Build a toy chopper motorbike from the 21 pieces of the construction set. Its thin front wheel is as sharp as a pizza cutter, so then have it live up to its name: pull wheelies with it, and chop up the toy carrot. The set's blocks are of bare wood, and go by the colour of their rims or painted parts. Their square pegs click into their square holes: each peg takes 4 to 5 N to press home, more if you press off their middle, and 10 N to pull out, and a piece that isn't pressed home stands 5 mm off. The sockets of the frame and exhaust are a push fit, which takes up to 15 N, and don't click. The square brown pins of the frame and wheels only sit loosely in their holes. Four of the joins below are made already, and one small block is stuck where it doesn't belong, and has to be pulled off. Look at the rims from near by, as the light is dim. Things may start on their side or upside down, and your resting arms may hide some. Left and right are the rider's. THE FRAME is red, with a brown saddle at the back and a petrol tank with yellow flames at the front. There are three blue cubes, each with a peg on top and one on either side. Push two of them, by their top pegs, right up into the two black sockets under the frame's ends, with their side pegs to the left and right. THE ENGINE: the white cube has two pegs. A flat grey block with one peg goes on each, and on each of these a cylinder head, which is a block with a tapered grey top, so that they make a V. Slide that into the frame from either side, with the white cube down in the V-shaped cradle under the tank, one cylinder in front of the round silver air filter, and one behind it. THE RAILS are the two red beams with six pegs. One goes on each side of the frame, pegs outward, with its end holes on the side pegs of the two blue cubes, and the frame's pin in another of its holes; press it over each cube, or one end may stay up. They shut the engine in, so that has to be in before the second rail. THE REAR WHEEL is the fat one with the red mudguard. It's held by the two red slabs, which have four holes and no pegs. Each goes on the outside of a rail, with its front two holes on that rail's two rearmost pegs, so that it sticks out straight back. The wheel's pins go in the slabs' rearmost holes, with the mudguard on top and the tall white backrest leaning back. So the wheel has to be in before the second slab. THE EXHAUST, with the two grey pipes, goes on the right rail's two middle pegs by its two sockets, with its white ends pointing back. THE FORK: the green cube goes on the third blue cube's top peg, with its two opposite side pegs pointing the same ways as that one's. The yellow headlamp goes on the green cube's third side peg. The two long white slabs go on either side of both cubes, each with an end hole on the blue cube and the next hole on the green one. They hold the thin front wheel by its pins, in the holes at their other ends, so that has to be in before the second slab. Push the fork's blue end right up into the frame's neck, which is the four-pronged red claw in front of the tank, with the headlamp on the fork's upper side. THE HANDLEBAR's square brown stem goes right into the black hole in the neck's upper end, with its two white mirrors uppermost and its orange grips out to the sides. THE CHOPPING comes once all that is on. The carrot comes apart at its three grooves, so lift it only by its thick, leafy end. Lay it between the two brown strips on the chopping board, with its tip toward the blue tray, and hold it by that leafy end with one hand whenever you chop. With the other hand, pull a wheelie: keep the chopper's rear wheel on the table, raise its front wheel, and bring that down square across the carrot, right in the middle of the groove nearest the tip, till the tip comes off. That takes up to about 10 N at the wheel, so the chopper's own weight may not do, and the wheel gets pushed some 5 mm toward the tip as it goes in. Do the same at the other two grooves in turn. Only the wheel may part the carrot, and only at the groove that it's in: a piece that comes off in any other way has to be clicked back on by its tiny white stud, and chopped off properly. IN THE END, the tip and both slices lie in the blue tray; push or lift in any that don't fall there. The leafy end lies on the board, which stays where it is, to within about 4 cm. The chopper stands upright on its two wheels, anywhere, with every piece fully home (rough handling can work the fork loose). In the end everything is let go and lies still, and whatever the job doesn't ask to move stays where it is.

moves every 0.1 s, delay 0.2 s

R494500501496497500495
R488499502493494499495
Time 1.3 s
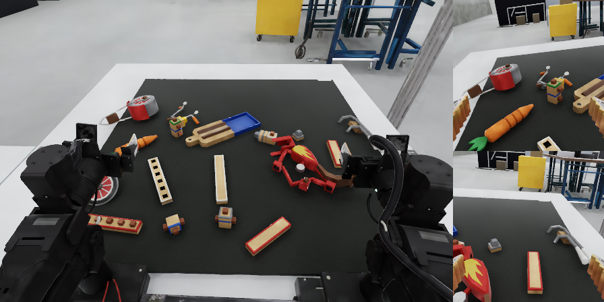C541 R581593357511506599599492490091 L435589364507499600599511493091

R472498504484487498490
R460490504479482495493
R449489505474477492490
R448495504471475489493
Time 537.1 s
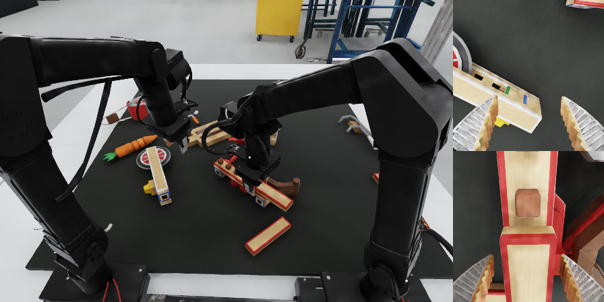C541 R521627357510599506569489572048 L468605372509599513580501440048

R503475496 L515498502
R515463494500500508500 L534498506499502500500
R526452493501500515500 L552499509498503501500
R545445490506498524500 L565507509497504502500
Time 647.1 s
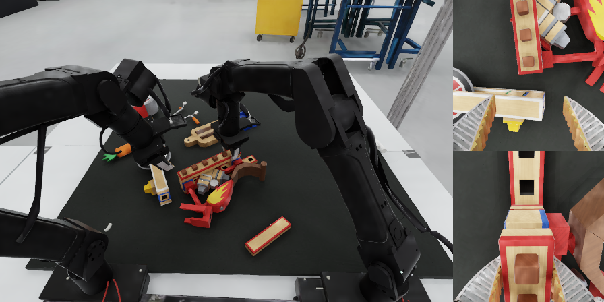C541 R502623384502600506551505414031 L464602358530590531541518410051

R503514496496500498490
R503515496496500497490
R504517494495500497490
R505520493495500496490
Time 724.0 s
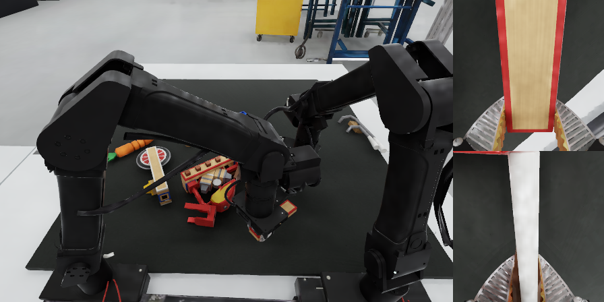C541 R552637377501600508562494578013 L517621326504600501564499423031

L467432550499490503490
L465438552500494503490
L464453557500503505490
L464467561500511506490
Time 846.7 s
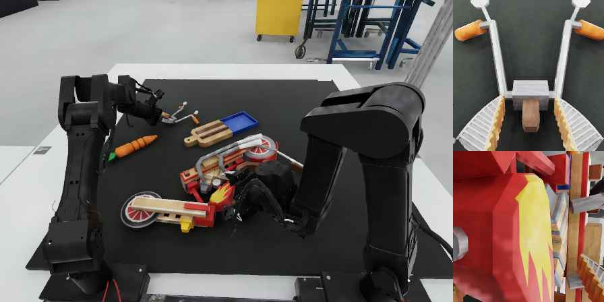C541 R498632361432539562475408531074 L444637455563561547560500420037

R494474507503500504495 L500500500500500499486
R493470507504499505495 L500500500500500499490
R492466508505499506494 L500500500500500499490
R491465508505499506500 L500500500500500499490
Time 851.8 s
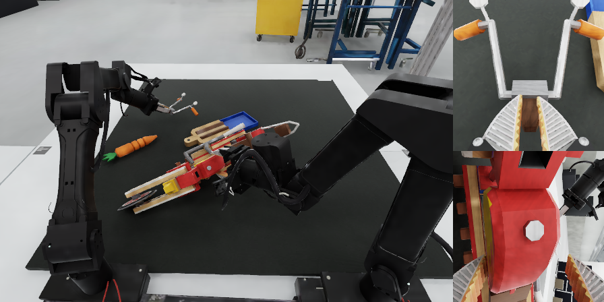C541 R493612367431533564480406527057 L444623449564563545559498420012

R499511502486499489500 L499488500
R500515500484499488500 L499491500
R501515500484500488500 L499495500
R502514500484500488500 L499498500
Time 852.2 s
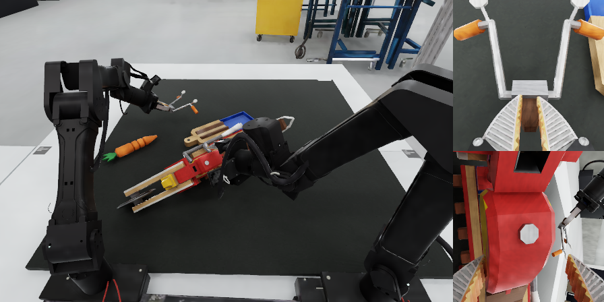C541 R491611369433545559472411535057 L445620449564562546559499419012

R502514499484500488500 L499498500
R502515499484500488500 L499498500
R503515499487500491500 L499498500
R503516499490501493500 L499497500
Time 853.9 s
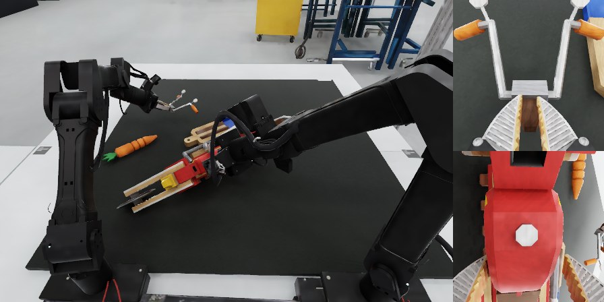C541 R491614370441565548459424551053 L445620449564562546559499419012

R501505499
R501504500
R501504500
R501505500
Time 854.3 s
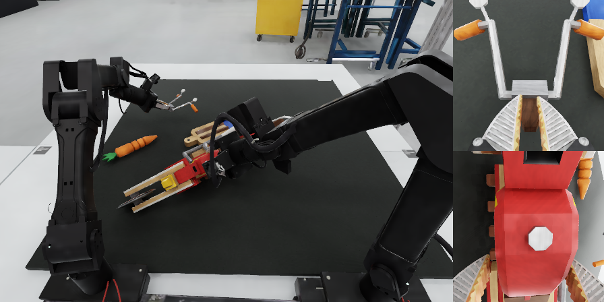C541 R491615370441565547459425552053 L444619449564561546559500419012

R500504499
R500504499
R500504500
R500504500
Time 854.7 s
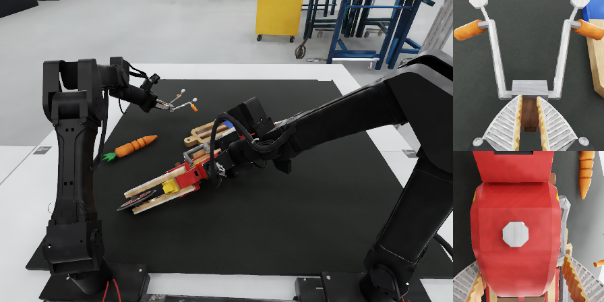C541 R491615370441566547459425552053 L444619449564561546559500419012

R500504500
R500504500
R500504499
R500504499
R500503499
R500502500
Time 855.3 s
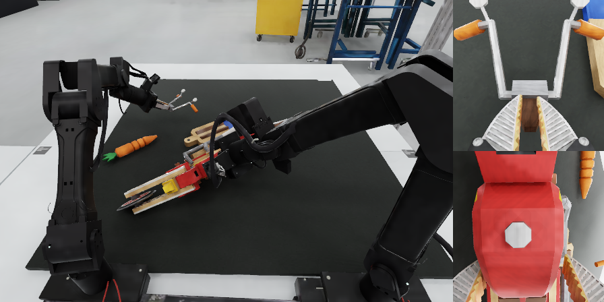C541 R491615370441566547459426553053 L444619449564561546559499419012

R500502500
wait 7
R500500500500500500460
R500500499500500500460
R500499500501500500460
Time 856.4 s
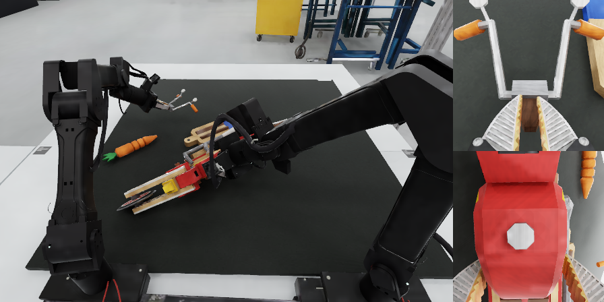C541 R491616370442566547459426553047 L444619449564561546559499419012

R500499500501500500460
R500499500501500500460
hold
hold
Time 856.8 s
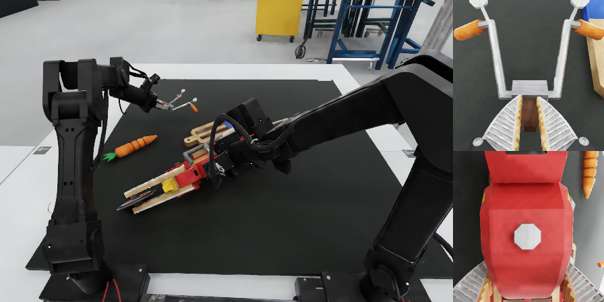C541 R491616370442567547458426553042 L444619449564561546559499419012

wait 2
R497497504496500497490
R495494508492500495490
R493491511488500493490
R493490512487499492490
R493490512487499491490
R495490512487499491490
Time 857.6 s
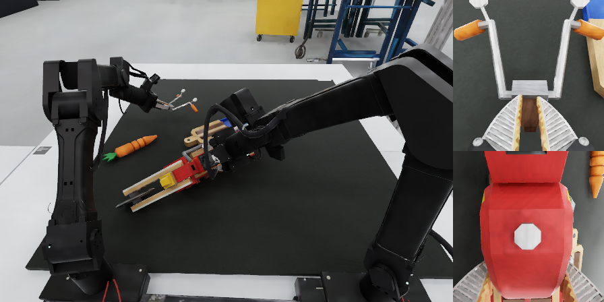C541 R489614373446575539455435561042 L444619449564561546559499419012

R496491513487499491490
R497492513487499491490
R497492513487499491490
R497493513487499491490
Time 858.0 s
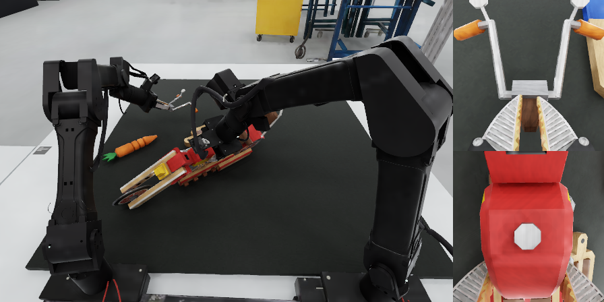C541 R486612377452583528450448569042 L444619449564561546559499419012

R500489508489499492490
R503484502491499493490
R506481498492499494490
R507477496492499494490
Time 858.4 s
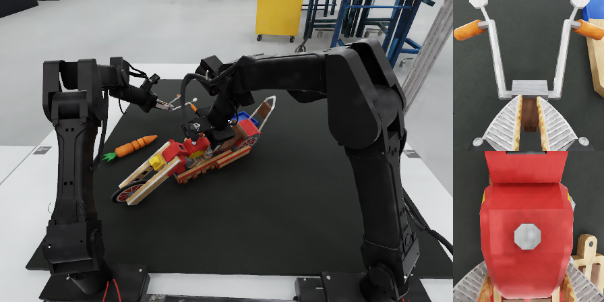C541 R483610382460590516446463576042 L444619449564561546559499419012

R507476495492499495490
R506474495493499496490
R505477495495498498490
R504479495
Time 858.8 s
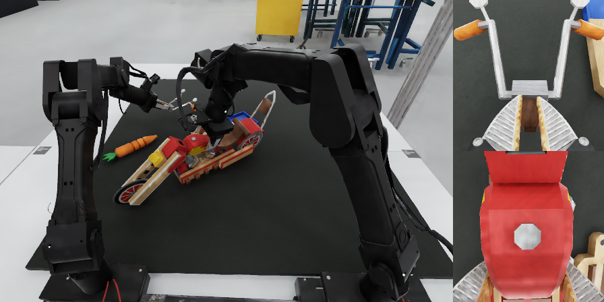C541 R484608382468594507445475579042 L444619449564561546559499419012

R502481496500498502490
R500482498501498504490
R499482499502498504490
R498482499502498504490
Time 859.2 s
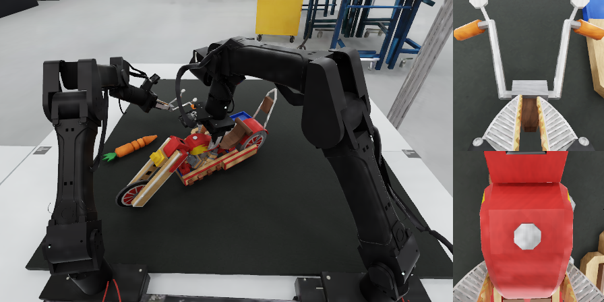C541 R485607381470595504444479580042 L444619449564561546559499419012

R498482499502498504490
R498482499502498504490
R498481499502498504490
R498481499502498504490
R498482500502498504490
R498482500503498504490
R497481501503498504490
R497482501503498504490
R498482500503498504490
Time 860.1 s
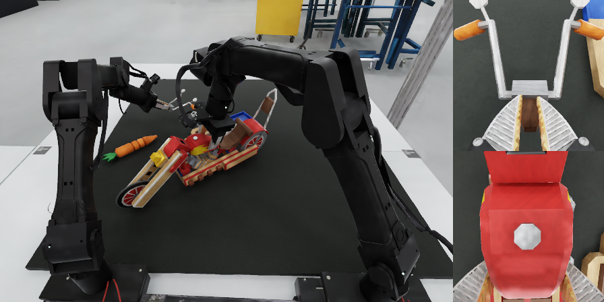C541 R486607380471595503444480580042 L444619449564561546559499419012

R498482501503498504490
R497482501503498504490
R497478501503498504490
R498474501503498504490
R497473501503498505490
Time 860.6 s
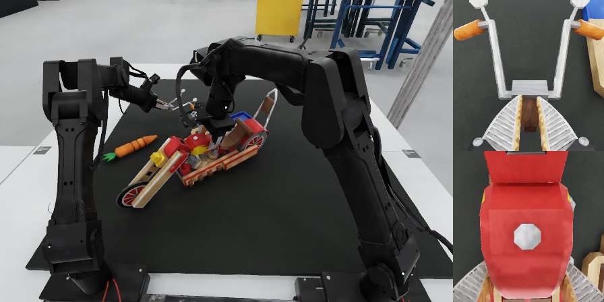C541 R486607380471596503444480581042 L444619449564561546559499419012

R496474502503498505490
R497477502501500504490
R499479501498502503490
R503482499496506502490
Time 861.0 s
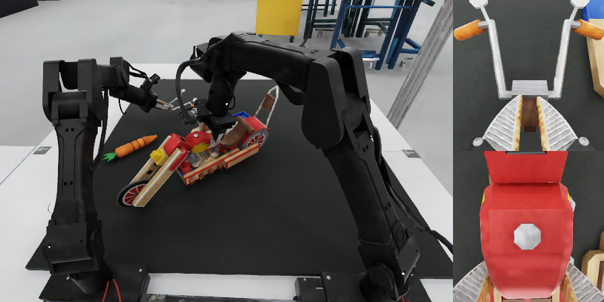C541 R486604380471596502444481581042 L444619449564561546559499419012

R506484496494510501490
R510485492492514500490
R511485491492516501490
R513486490491519501490
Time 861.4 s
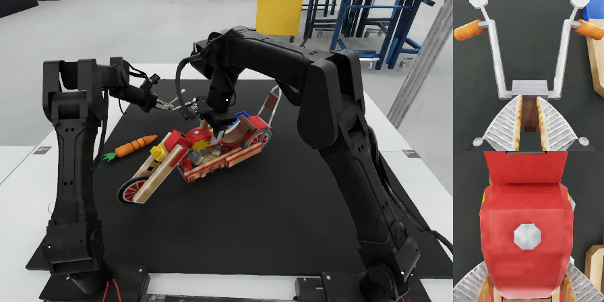C541 R488603379474597500449487585042 L444619449564561546559499419012

R515486490492521501490
R517486487492522501490
R518482485493523502490
R517473486498523505490
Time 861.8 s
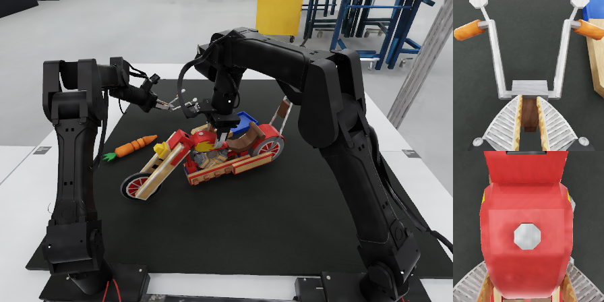C541 R493607378479598494466499594042 L444619449564561546559499419012

R518471488502524505490
R518472491504524505490
R517473494505523505490
R515477497506521505490
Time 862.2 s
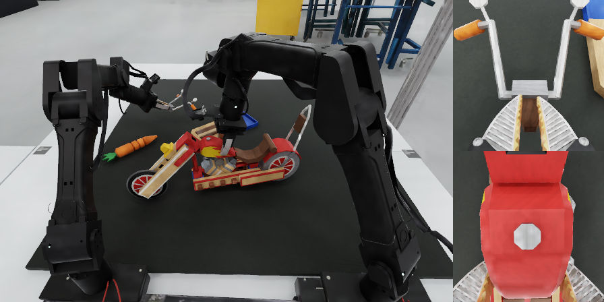C541 R498606372479597492487505599042 L444619449564561546559499419012

R513479499507519505490
R509480501507515505490
R507481502507512505490
R506483503507510504490
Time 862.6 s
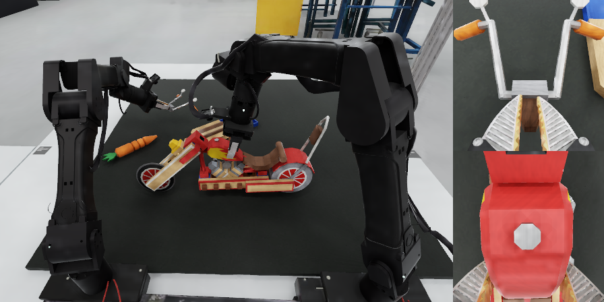C541 R503606370478597496504505600042 L444619449564561546559499419012

R507485502507510504490
R508486502507509503490
R508488503507508503490
R507487504507506503490
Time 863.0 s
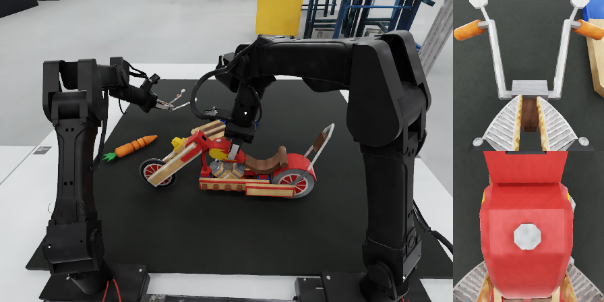C541 R503607369477597498511505599042 L444619449564561546559499419012

R506486505507505502490
R506485505506504502490
R506485505506504502490
R506485504506503501490
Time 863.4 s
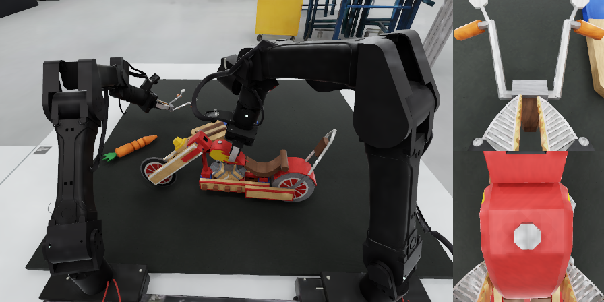C541 R504608369476597499514504599042 L444619449564561546559499419012

R506485504506503501490
R506484504506503501490
R506484504506503501490
R506484504506503501490
R506484504506503501490
R506484504506503501490
R505485503506502502490
R503488502504501502490
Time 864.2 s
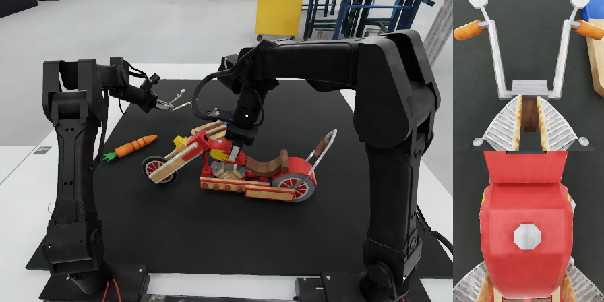C541 R505607369476597501516503599042 L444619449564561546559499419012

R499491501503500503490
R495494500501499503490
R494495500501498503490
R494495500501498503490
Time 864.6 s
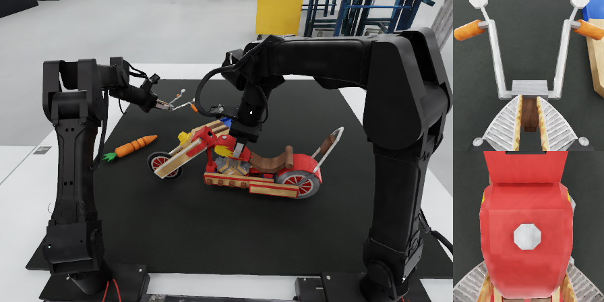C541 R507605370478597505519500598042 L444619449564561546559499419012

R494495500501498503490
R495498499501498503490
R496501499501498503490
R496504499502498503490
R496505499502499504490
R496505500503499504490
R497507500502499503490
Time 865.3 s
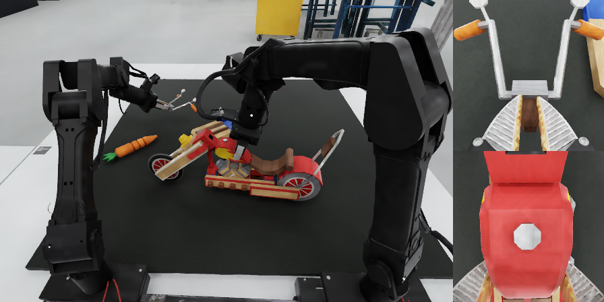C541 R507607369477597505519500598042 L444619449564561546559499419012

R497508500501499503490
R498509500
R499509500
R500509500
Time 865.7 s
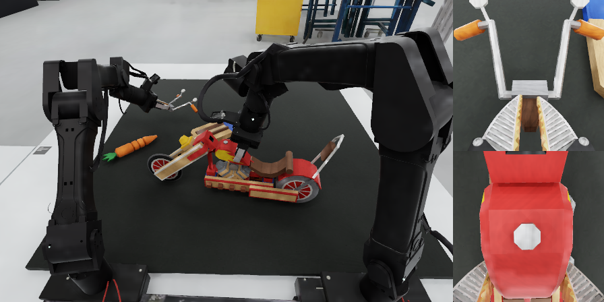C541 R507609369475597506519498598042 L444619449564561546559499419012

R500511500
R499512500
R499511500
R498511501
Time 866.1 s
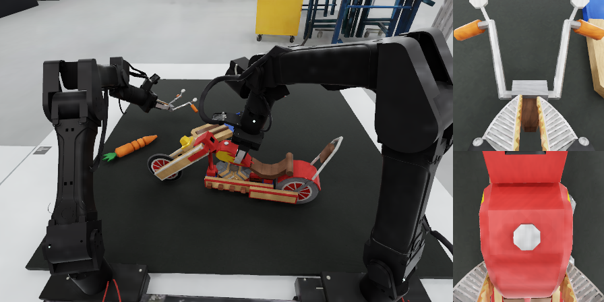C541 R508609369475597507519497598042 L444619449564561546559499419012

R498511501
R498511501
R498511501
R498511501
R498511501
R498510501
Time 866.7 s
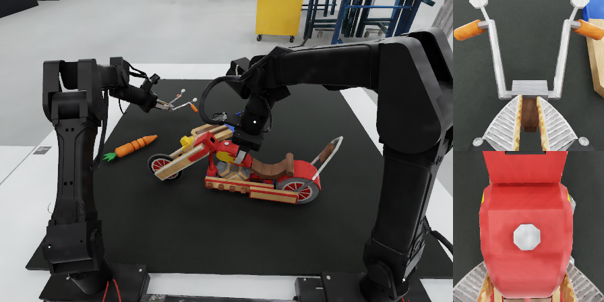C541 R508609369475596508519497598042 L444619449564561546559499419012

R499510501
R499509500
R500510500
R500510500
